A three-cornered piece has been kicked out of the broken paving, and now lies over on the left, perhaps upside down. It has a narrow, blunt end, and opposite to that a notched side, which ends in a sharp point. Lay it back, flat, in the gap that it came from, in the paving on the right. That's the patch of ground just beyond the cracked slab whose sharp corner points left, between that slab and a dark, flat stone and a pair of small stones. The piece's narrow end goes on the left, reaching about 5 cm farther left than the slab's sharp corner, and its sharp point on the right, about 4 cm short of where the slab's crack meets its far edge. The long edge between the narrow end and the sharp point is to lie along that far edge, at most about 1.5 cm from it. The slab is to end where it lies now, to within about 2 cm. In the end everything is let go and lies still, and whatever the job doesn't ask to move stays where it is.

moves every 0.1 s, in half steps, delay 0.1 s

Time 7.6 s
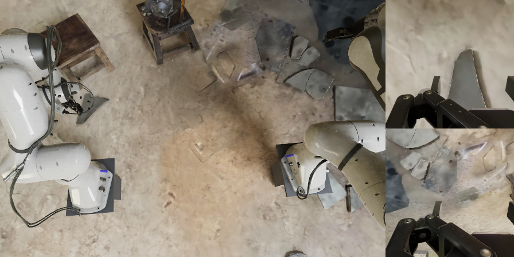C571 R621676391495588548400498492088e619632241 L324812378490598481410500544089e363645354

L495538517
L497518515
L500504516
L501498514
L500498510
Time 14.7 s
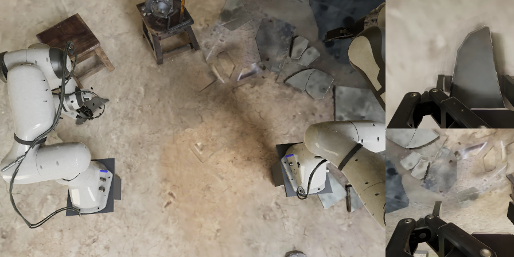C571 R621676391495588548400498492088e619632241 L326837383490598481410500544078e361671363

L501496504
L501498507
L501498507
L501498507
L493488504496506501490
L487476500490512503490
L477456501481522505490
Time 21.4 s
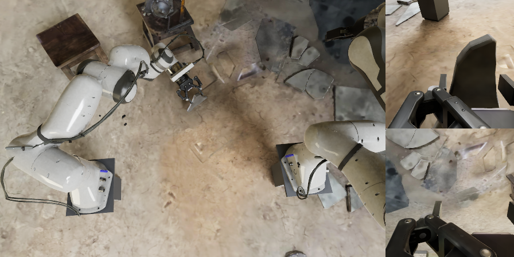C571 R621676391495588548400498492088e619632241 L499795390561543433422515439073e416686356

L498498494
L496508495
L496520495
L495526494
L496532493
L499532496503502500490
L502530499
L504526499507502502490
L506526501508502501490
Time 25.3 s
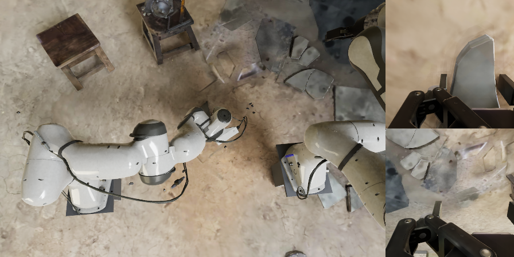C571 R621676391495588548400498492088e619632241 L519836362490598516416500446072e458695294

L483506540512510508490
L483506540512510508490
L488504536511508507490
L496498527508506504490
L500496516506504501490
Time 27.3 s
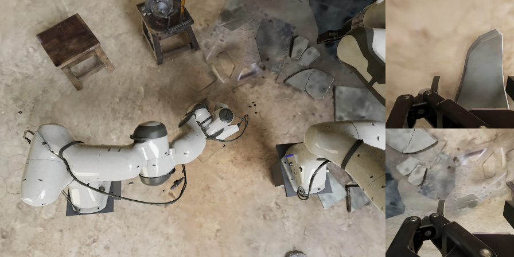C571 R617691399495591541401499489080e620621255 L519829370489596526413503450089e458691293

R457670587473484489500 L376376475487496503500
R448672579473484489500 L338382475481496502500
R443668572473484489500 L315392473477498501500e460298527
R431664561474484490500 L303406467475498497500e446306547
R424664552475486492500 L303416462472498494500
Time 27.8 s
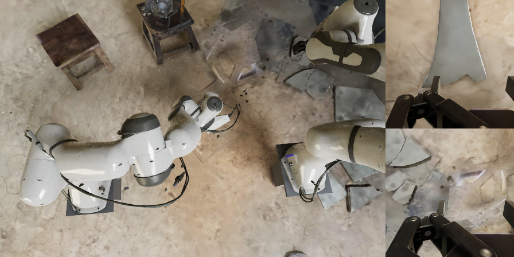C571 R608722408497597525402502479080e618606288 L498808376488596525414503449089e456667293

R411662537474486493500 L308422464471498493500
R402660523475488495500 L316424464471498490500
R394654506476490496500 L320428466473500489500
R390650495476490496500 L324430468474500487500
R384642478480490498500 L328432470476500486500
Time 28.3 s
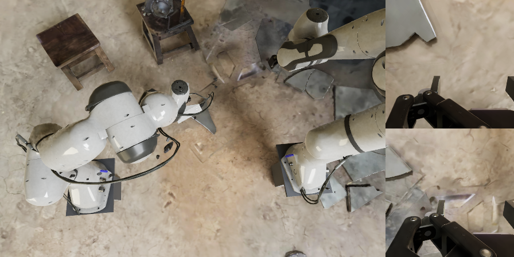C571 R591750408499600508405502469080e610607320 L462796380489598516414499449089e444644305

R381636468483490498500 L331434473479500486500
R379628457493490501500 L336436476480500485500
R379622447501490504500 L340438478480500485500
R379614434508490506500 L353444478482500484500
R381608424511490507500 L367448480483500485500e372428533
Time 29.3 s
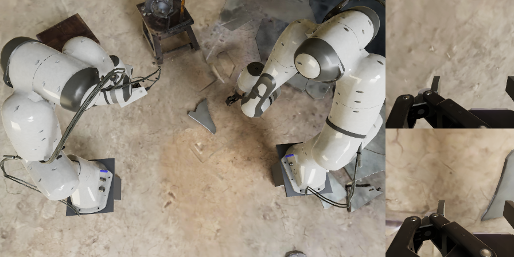C571 R545791379493599509412499452080e575628342 L408780386496600505415499448089e411622323

R399590405514494504500 L505492468488504492500
R407590418514498504500 L510494468489502493500
R416590429514500504500 L510496468489502493500
R437588451511502504500 L510496468489502493500
R451584468510504502500 L512496470489502493500
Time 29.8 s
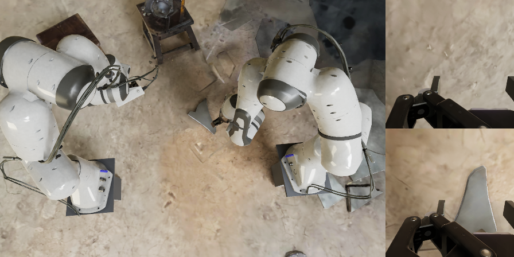C571 R527806358490598515415499447080e553642333 L408780385496600504414499448089e409620322

R468570490507504502500 L511496476492502494500
R480558504507504502500 L507496484495500494500
R489536512505506503500 L504496492
R493520514504506502500
R495508512503504503500
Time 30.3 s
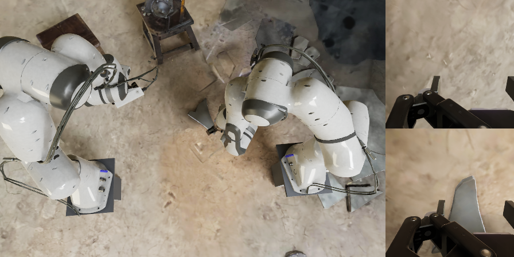C571 R524816356490598517415500447080e545652329 L409779382499600500414499449089e407619322

R495502509
R498500510 L503504500
R499500508 L501504502
R501502507 L500504500
R502502506 L498504501
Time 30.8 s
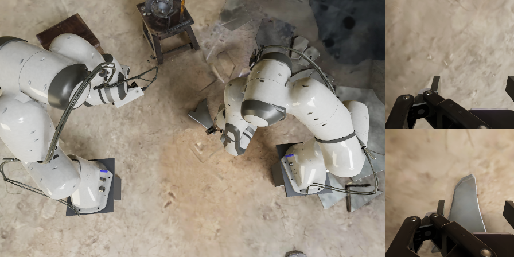C571 R523816356489598518415500448080e545653329 L409779381500600500414500449089e407619321

R501502504 L498504501
L498504501
L498504501
L498504501
L498504501
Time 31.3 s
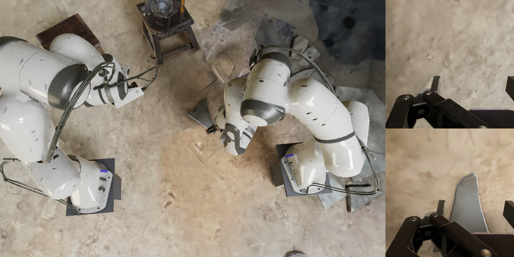C571 R523816357489598518414500449080e545654329 L409779381500600500414500448089e407619322

L500504503
L500502503
L500502503
L499500506
L501500504
L501500504
L501500504
L501500504
L501500504
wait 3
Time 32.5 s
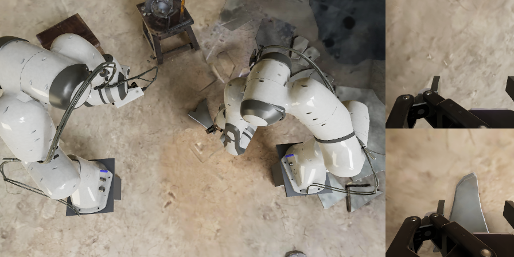C571 R523816357489598518414500449080e544654329 L409779382500600500414500448089e407619322

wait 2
R494510508
R485522517
R480546526
R478570533
R483586527500496497500
R488594517499496496500
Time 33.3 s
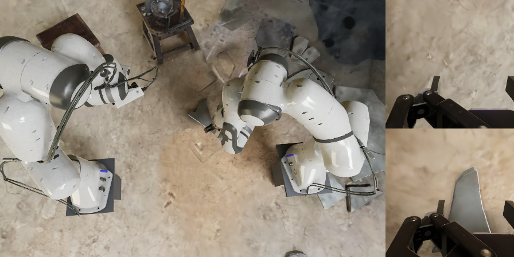C571 R521822361488598519413499450080e543660331 L409779382500600500414500449089e407619322

R492588509497494497500
R494578505499494498500
R493560504
R491544502
R490530500
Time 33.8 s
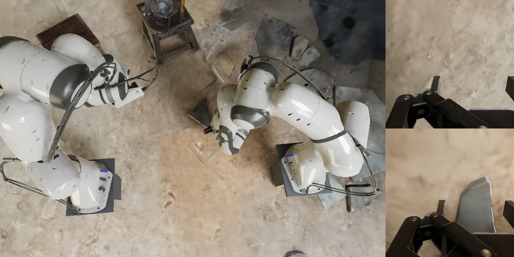C571 R521834362490598519414501450080e540671333 L409779382500600500414500449089e407619322

R490520500
R492514499
R493512501
R494512499
R494512499
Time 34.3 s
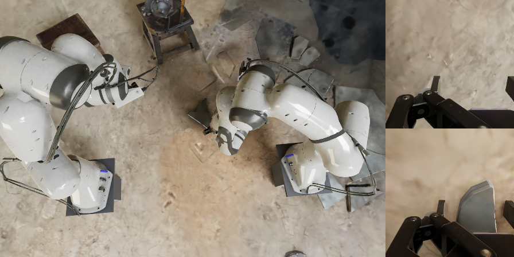C571 R520837362490598519414501449080e540675333 L409779382500600500414500449089e407619322

R494512499
R493512498
R493510498
R495506497
R495506497
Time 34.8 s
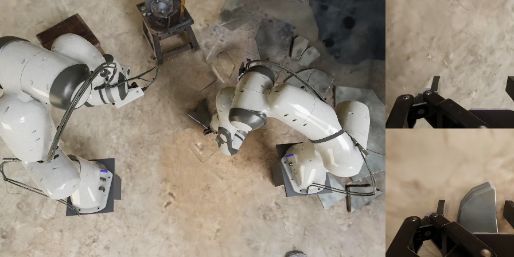C571 R520838362490598519414501449081e540676333 L409779382500600500414500449089e407619322

R495506497
R496506498
R497506497
R499506498
R499506498
R499506498
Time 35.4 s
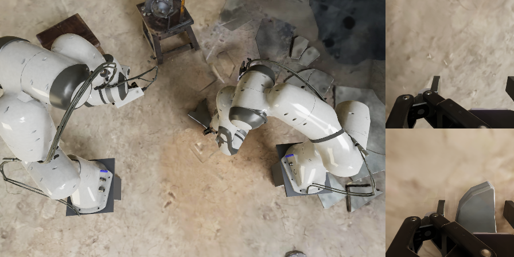C571 R520838362489598518414500448081e540676334 L409779382500600500414500449089e407619322

R499506498
R499506498
R498492501
R495478504
R495478507
R496480508
R498482507
R498484504
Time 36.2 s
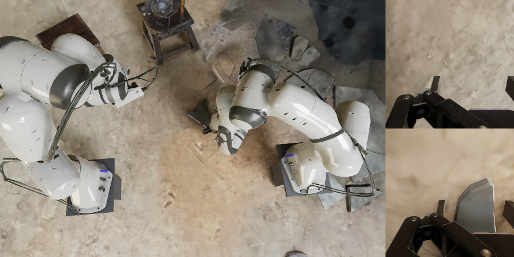C571 R519838363488598519415500448081e540676334 L409779382500600500414500449089e407619322

R500484503
R500484500
R503484500497500497460
R503484500497500497460
R503484500497500497460
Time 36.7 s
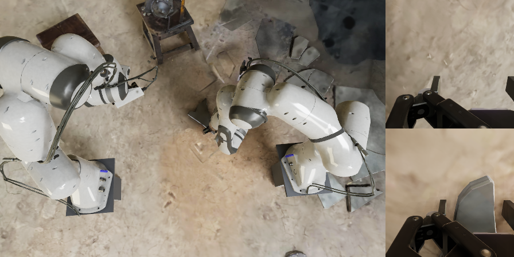C571 R519837364488597519415499448068e541675335 L409779382500600500414500449089e407619322

R502488496497498497460e502482496
R503492495497500497460
R503490495497500497460
R503490495497500497460
R503490495
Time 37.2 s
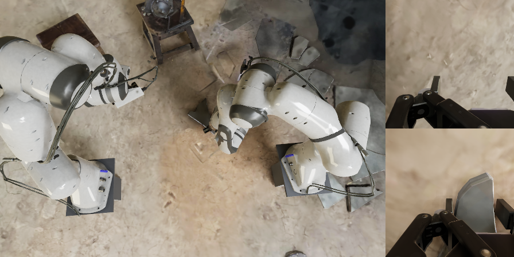C571 R518836364488597519415499448063e541673335 L409779382500600500414500448089e407619322

R503490495
R503490495
R503490495
R503490495
R503490495
R503490495
R503490495
R503490495
R503490495
R503490495
R503490495
R502474499496500493490
R498458501495500491490
R497434505491500486490
R494410508490500482490
R487388513489498480490
R481374521489498480490
R477364529490496482490
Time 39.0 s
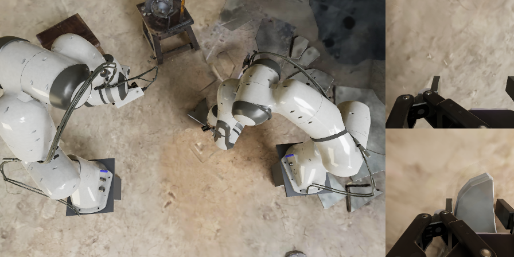C571 R517830365497599512415504447063e543665335 L409779382500600500414500448089e407619322

R477364535490496482490
R473368540490496482490
R470374545489496480490
R463384553488496479490
R460392559486494480490
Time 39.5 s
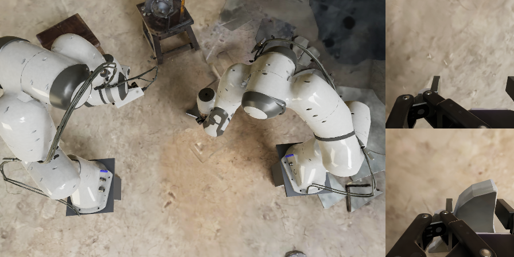C571 R512814371509599504417510444062e548652335 L409779382500600500414500448089e407619322

R455402562476496473490
R454412566466498468490
R448422569458500462490
R443434570456502461490
R451458550469502471490
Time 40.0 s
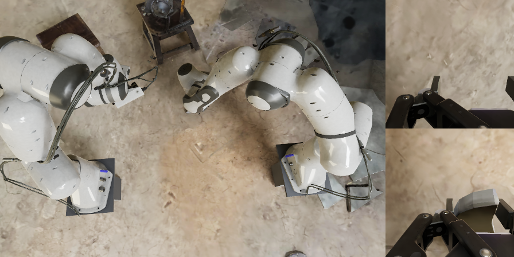C571 R505800382529594483421514440061e551654341 L409779382500600500414500448089e407619322

R450474540473502476490
R453480528473500476490
R454468522473500476490
R457462520475500479490
R482444520483500485490
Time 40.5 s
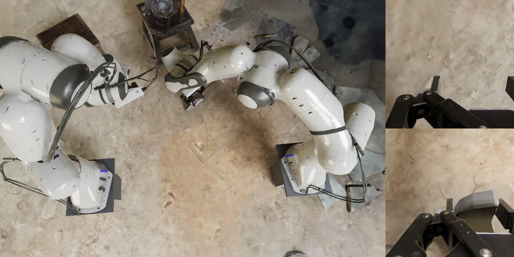C571 R500797390542585469423515438061e550670349 L409779382500600500414500448089e407619322

R505424519490500490490
R554402531493516498490
R597380542493530501490
R642368554493546504490
R671364557494554508490
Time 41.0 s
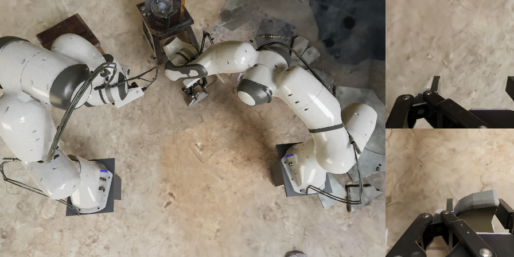C571 R508792400539584461417513445061e555671355 L409779382500600500414500448089e407619322

R688374553495558509490
R692384539495558509490
R687398530496558511490
R679410527497558513490
R671418529497558513490
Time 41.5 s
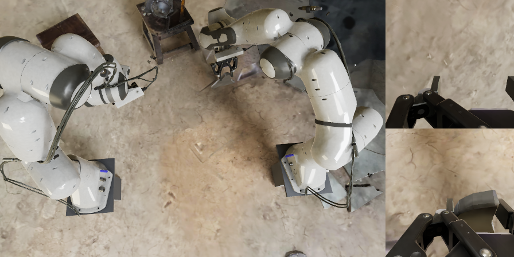C571 R545781418517585450403506478061e574653364 L409779382500600500414500448089e407619322

R666424535499558514490
R662430540501558514490
R657434547503558516490
R655438551504558515490e602452507
R652442557504558515490
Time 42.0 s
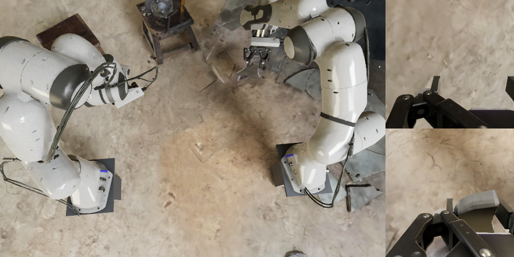C571 R582778431492586450401499515061e593647370 L409779382500600500414500448089e407619322

R649446562504558515490
R647450569507558515490
R644456578507556515490
R645466586507556512490
R644478591507556512490
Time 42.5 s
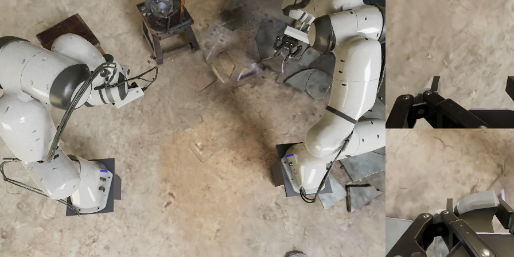C571 R617777444469587462414491550061e613650375 L409779382500600500414500448089e407619322

R644484594506554513490
R636490593506554513490
R631494594504552512490
R605496584503546510490
R582498578500538510490
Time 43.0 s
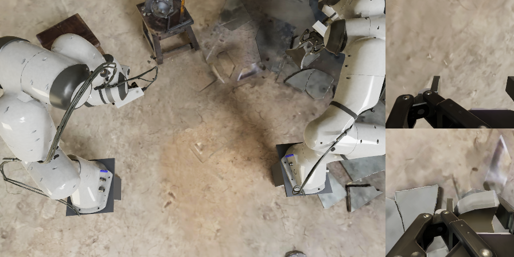C571 R650783457455587482435482574061e631662378 L409779382500600500414500448089e407619322

R545492564499526508490
R517488556498514507490
R491474546497508505490
R481466536497504505490
R474458529497504505490
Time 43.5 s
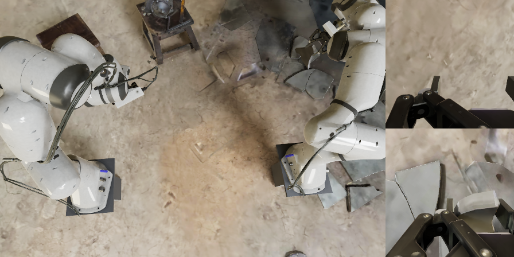C571 R660790463453587487443480579061e640674379 L409779382500600500414500448089e407619322

R475450523495504507490
R475446520497504505490
R477444519497504505490
R480450514497504505490
R484464505
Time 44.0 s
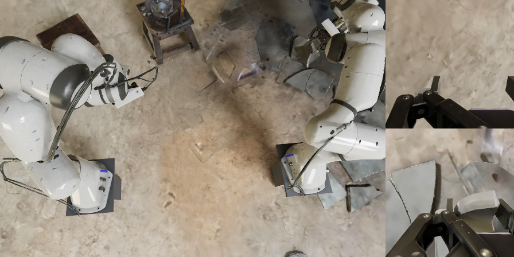C571 R658786466451586487444480580061e640677379 L409779382500600500414500448089e407619322

R492478496
R496492493
R499500493
R499502493
R498504494
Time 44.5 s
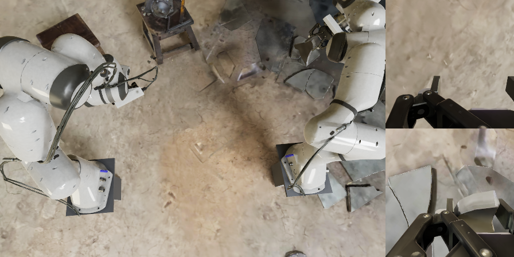C571 R657783466450585487445480581061e640676379 L409779382500600500414500448089e407619322

R496504495
R496502495
hold
hold
hold
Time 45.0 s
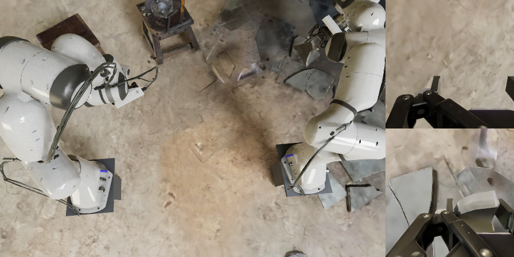C571 R656784466450585486445481581061e639676380 L409779382500600500414500448089e407619322

R503498503
hold
hold
hold
hold
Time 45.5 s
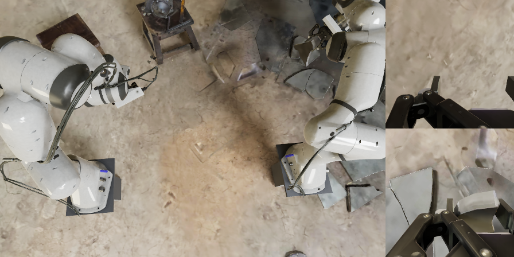C571 R657783466450585486445481581061e639675379 L409779382500600500414500448089e407619322

hold
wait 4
R498512501
R497524503
R495530504503498500490
R494534505
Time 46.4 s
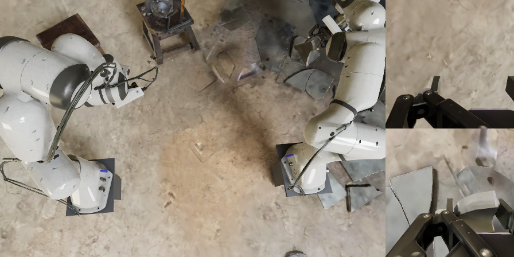C571 R657785466450586486445481581061e639676380 L409779382500600500414500448089e407619322

R493536504
R493532504502498499490
R494530502
R494528502503498497490
R494526502505498496490
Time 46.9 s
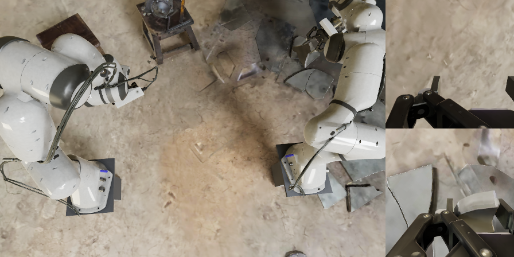C571 R655789466451586487444481581061e638677380 L409779382500600500414500448089e407619322

R494526499505498496490
R491522495505498496490
R489516493505498496490
R483510488505496491490
R476510486509496485490
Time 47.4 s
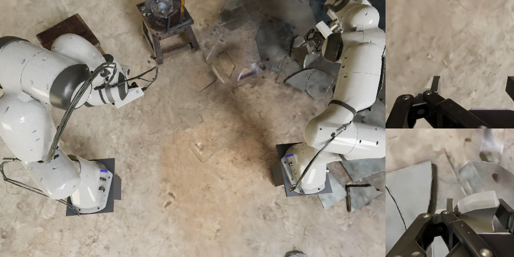C571 R654792466454588489444481581061e634674381 L409779382500600500414500448089e407619322

R462516479512492477490
R452518472514490470490
R442524464516490463490
R439528457518488459490
R438530453518488462490
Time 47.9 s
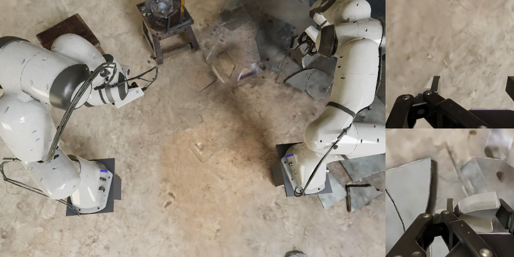C571 R646797463472596495439486578060e622664380 L409779382500600500414500448089e407619322

R441530450515488465490
R445530449512488470490
R448532449508490472490
R455538451508492475490
R458542455508492475490
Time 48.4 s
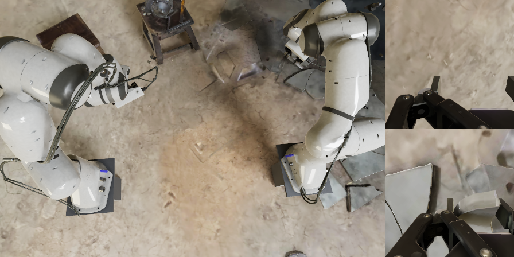C571 R634804456493600502432493573060e606659379 L409779381500600500414500448089e407619322

R460550455508494475490
R463558458510496474490
R465568464513498474490
R469576468514500476490
R473582473515502477490
